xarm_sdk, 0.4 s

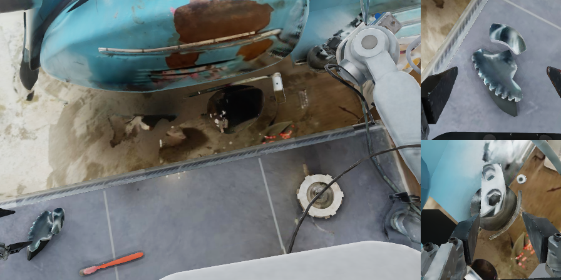R 598 -351 163, 44 -10 -89, -73 -62 -29, 46. L 316 430 96, 19 -63 -75, -87 -47 18, 89. Camera 100 29 1191, 31 -5 -95, -15 -99 0
right.set_servo_cartesian([598.2, -350.8, 163.3, -162.2, -20.0, -55.9])
right.set_gripper_position(389)
left.set_servo_cartesian([315.8, 430.4, 95.7, 166.7, -39.5, -52.9])
left.set_gripper_position(746)

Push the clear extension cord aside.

right.set_servo_cartesian([610.2, -358.3, 166.6, -162.1, -19.1, -58.9])
right.set_gripper_position(399)
left.set_gripper_position(751)
